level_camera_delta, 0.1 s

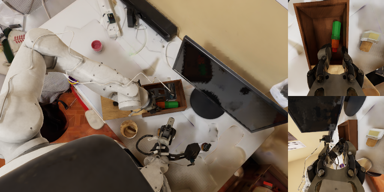R 100 844 130, 36 45 82, -7 89 -46, 47. L 64 971 238, 49 87 8, 13 2 -99, 28. Camera 1041, 0 96 27, 100 0 0

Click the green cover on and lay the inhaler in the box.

R500500500500500500501 L499501499500500500499
